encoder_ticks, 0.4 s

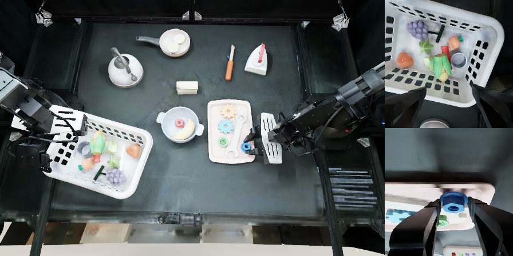R joints 25 -9 57 -25 21 -136, -96 -190 23, -2 40 -92, -100 -7 -1, 29. L joints -34 -29 34 -1 85 56, -113 302 187, 0 0 -100, 3 100 0, 62. Camera -318 -13 784, 35 0 -94, 2 -100 0
2331,1941,2699,1764,2289,497,29,1658,1715,2433,2033,3013,2690,62

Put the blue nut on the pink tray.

2328,1954,2701,1751,2281,513,0,1658,1715,2433,2033,3013,2690,63
